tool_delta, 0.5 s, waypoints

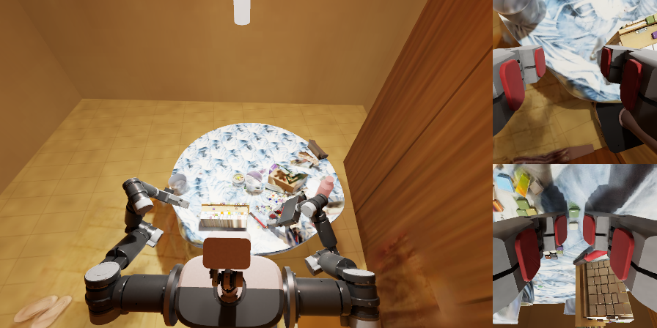R 140 1232 586, -47 86 19, -38 -1 -92, 27. L -357 1060 599, 13 93 35, 93 1 -37, 79. Camera 1246, 0 77 63, 100 0 0

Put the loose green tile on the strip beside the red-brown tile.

R501500502499500499486 L500500500500500500499
